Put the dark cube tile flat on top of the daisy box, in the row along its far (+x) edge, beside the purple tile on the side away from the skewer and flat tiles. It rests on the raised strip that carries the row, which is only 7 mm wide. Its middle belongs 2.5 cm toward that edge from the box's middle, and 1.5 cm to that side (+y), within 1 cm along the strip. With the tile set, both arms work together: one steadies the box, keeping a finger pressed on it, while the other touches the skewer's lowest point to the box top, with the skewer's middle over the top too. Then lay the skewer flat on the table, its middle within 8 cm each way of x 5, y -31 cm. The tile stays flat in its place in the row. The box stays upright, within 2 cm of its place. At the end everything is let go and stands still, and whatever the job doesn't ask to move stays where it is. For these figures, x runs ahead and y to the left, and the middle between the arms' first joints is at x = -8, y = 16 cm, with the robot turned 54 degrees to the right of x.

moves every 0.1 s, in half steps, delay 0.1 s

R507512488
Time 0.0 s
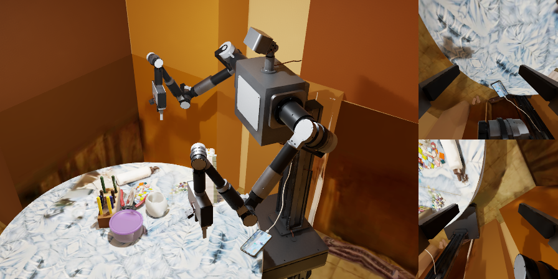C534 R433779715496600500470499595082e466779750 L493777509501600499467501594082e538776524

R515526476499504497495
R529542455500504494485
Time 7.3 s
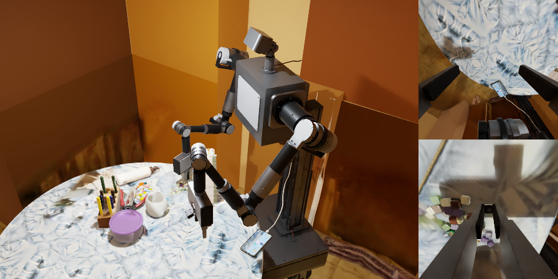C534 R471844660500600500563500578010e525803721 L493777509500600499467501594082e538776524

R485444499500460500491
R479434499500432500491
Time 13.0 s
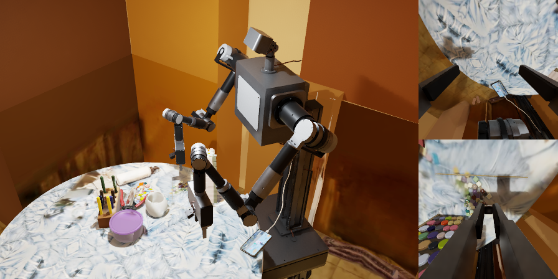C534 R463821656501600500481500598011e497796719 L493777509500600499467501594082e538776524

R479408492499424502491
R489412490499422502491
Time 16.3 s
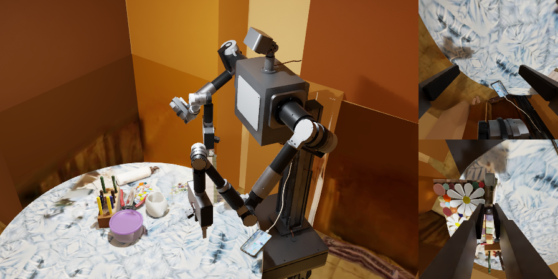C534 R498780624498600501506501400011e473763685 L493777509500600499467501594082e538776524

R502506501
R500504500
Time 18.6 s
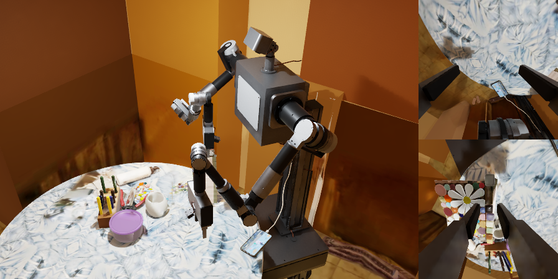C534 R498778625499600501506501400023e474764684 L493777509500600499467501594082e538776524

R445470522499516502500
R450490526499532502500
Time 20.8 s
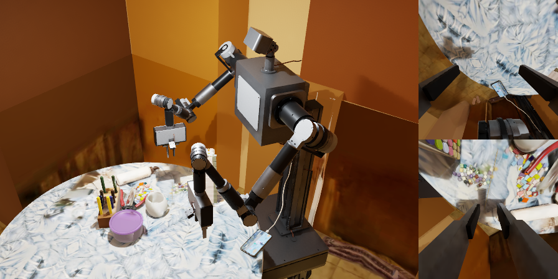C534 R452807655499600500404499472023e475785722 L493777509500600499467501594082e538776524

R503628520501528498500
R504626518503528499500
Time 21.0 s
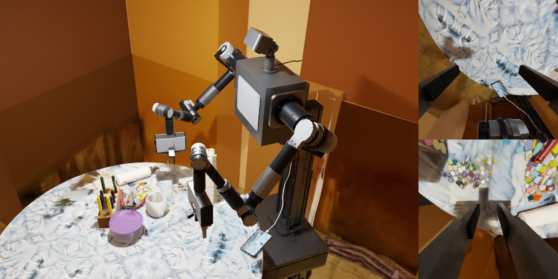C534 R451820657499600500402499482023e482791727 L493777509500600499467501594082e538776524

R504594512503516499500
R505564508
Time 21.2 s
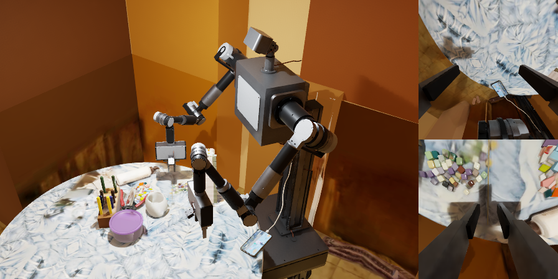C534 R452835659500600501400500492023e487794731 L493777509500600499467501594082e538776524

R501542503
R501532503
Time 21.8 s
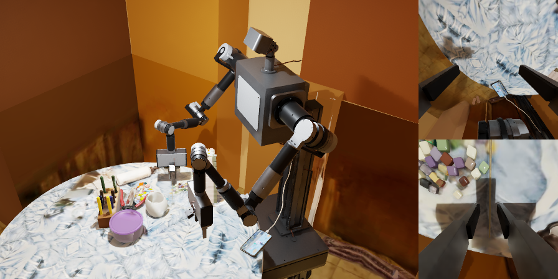C534 R452842659500600501400500492023e490796733 L493777509500600499467501594082e538776524

hold
hold
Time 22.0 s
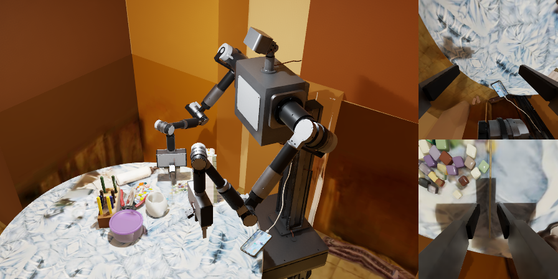C534 R452842659500600501400500492023e490796733 L493777509500600499467501594082e538776524

R498508499
R498518499
R500522500
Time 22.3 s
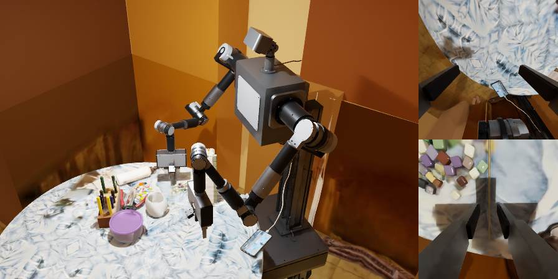C534 R451843659500600501400500492023e491796734 L493777509500600499467501594082e538776524

R500522500
R500516500
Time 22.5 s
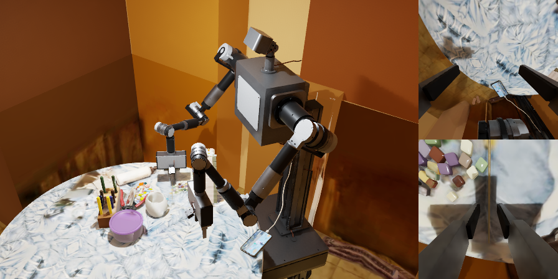C534 R451845659500600501400500492023e491796734 L493777509500600499467501594082e538776524

R500508500
R500502500500500500478
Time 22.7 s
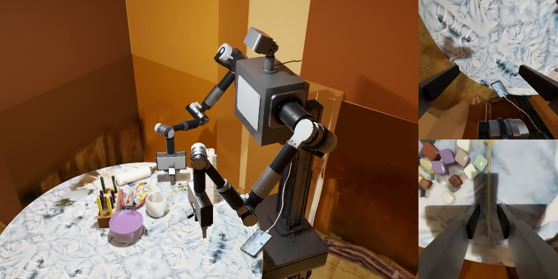C534 R451847659500600501400500492023e491797734 L493777509500600499467501594082e538776524

R500502500500500500478
hold
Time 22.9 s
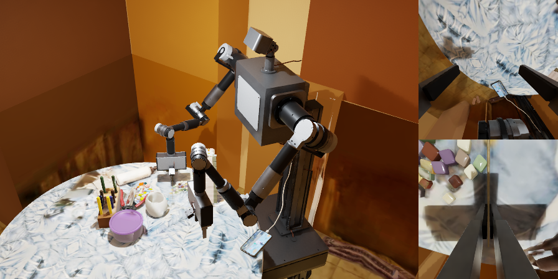C534 R451847659500600501400500492001e491797734 L493777509500600499467501594082e538776524

hold
hold
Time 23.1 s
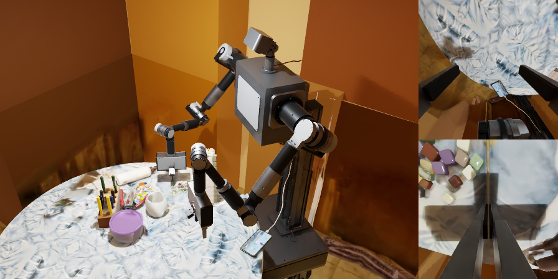C534 R451847659500600501400500492001e491797734 L493777509500600499467501594082e538776524

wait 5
R499492502 L494498517504502501494
R500482500 L488496534506504500494
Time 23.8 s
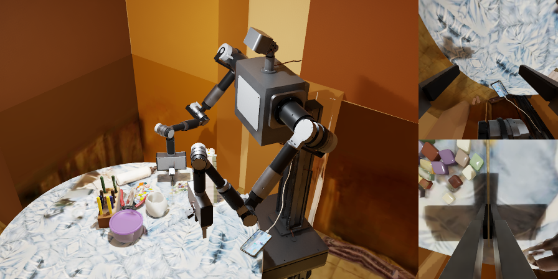C534 R451847659500600501400500492001e491797734 L493777509500600500467500594080e538776524

R499464502496500499500 L476494559513508500486
R497448501494498500500 L469492580516512502487
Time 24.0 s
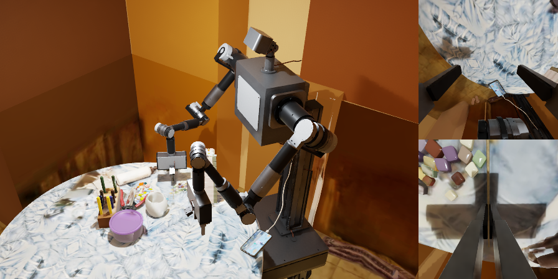C534 R452845659500600501400501492001e491796734 L491777513500600503468497595073e536776527

R490416503477490498500 L461490601518514502479
R488388504463482495500 L457488612523514502482
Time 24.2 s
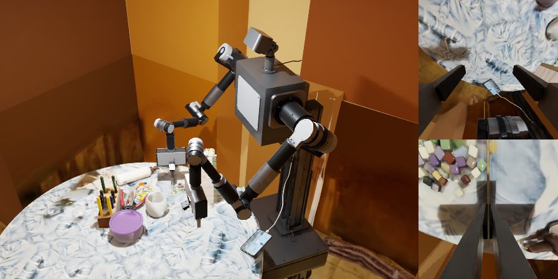C534 R452838659501600496401501489001e490796735 L488776522500600509473491596060e532775533

R483382511460484494500 L456486616523514502478
R486382508460482492500 L456486616523516502482
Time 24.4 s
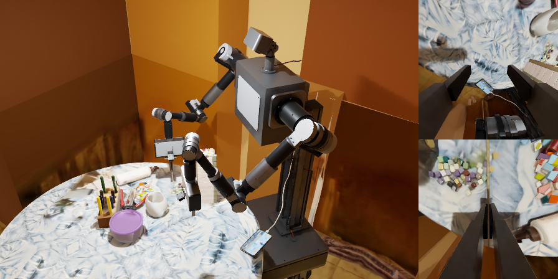C534 R450825659504598482402501482001e488795739 L483775534500598517478483596044e529774542

R494384504461482490500 L464488615523516502478e482488544
R501384498459482489500 L471488615523514502482e490494535
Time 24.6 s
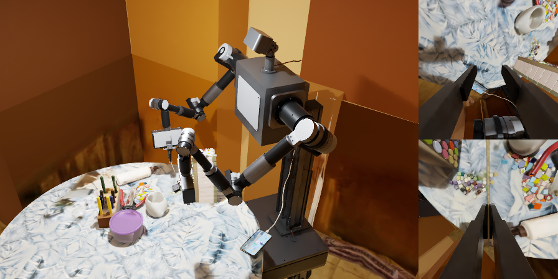C534 R450813660510594468403502475001e486794742 L479773547501597526483474595028e526772549

R509388488457478482500 L486492610523516502478
R515390482457476478500 L495494613523516500482
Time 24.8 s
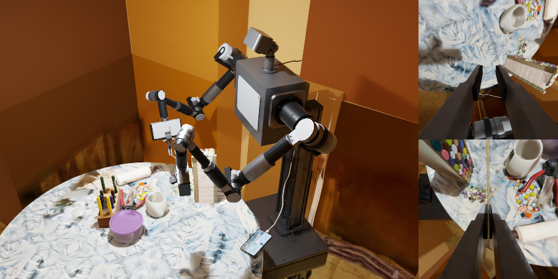C534 R451801659518587455406502467001e485793742 L476772558501594534489466593009e525772553

R519392477458476476500 L506496611521514501500e510512544
R524392475458474476500 L515498610519512501500e517518534
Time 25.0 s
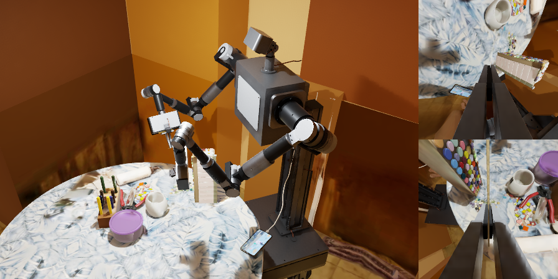C534 R454787657533574442411505455001e482791737 L476771574503590544495456590000e525772560

R525392473458474476500 L532502605517512500500
R525392473458474476500 L541502609518514502500
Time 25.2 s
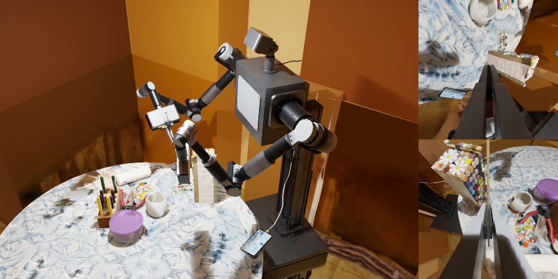C534 R456778654543564437415505448001e481790733 L478771582505588547498453588000e527774563

R534406472458474476500 L549504610518512502500e539538516
R543418471458474476500 L559506607517512500500e544542508
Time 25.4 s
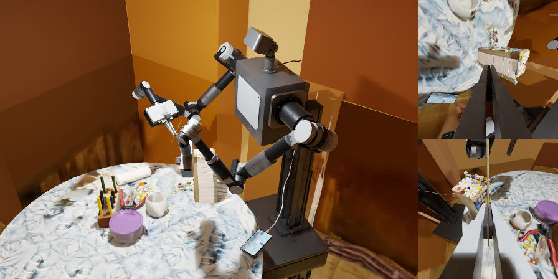C534 R459767652555549432421503439001e480789727 L482771594506584554502446584000e530777568

R559440466467484479500 L563508602517514500500
R573458463479494482500 L562508604519512501500
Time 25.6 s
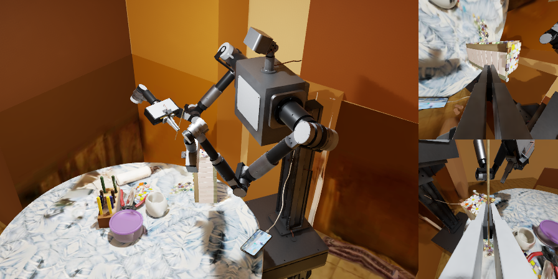C534 R464759648564535431427500432001e482789721 L489772605509581558506441581000e535781569

R594484460483496483500 L563506608519512501500e548536513
R605502457482498485500 L564508604516514502500e549534507
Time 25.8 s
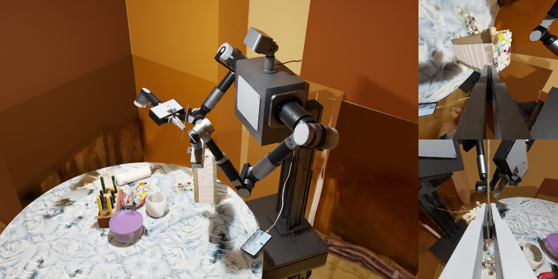C534 R473755644567525430428500431001e490792717 L495772616511576564510435576000e540785572

R592516463488500487500 L548520579510510502500
R577524469491500490500 L532528558506504500500
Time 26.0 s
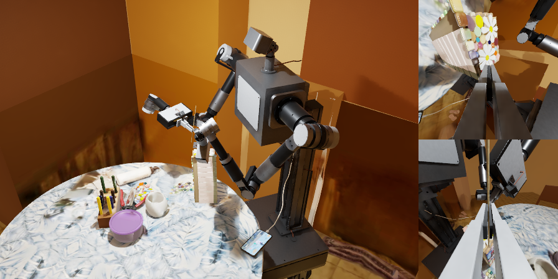C534 R486757639569516429428500430001e503796714 L502773629514572568514431571000e546789573

R550526480496500494500 L517528536e519520460
R528524489 L509526522e506514438
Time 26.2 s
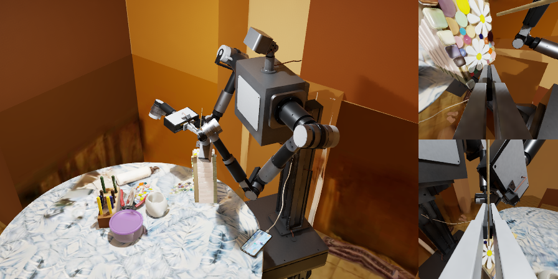C534 R490759637569514429428500430001e508798713 L503776632514571569514429569000e548790572

R513516494 L504522508
R508512496e505506517 L504514508
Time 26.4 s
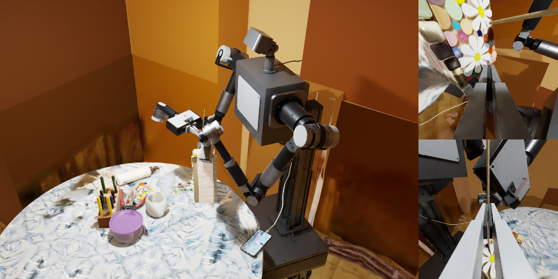C534 R492761636569513429428500431001e511799714 L504778634514571569514430569000e549792567

R503506497e497504514 L501506504e495500466
R502504501 Le491498467
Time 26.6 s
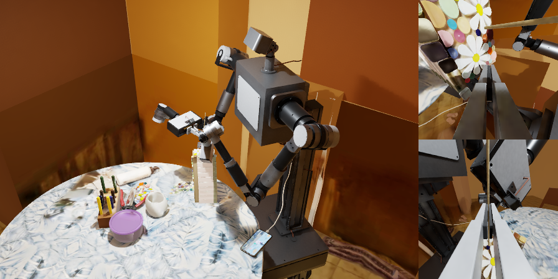C534 R493762635569513429428500431001e512799715 L504779635514571569514429569000e549792566

L499502496
hold
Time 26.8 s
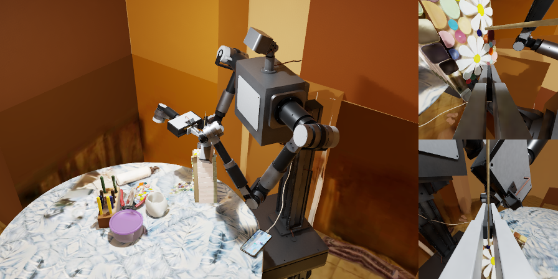C534 R493762635569513429428500431001e512799715 L504779635514571569514430570000e548792562

hold
hold
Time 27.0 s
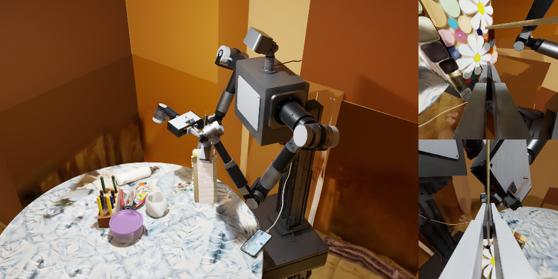C534 R493762635569513429428500431001e512799715 L504779635514571569515430570000e548792563

hold
R500502500 L500506500
R500504500 L501512498
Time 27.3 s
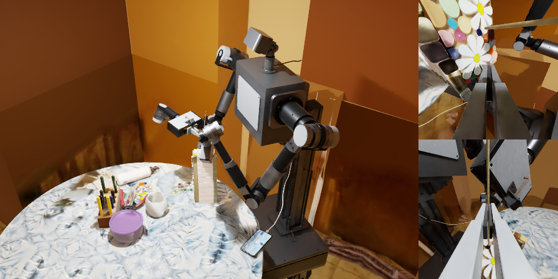C534 R493762635569513429428500431001e512799716 L504779635514571569514430570000e549792562

R500506500 L501514498e495498445
R497508501 L500514500e491494433
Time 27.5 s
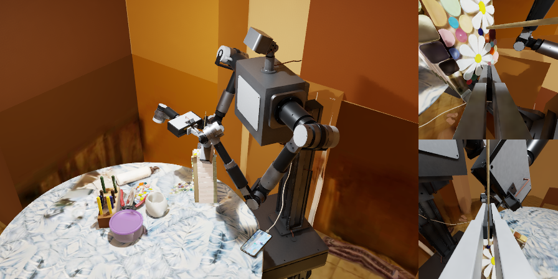C534 R493762635569513429428500430001e512800716 L504780636514570570514429569000e548792558

R500508500 L500518494
R500510500 L501514498
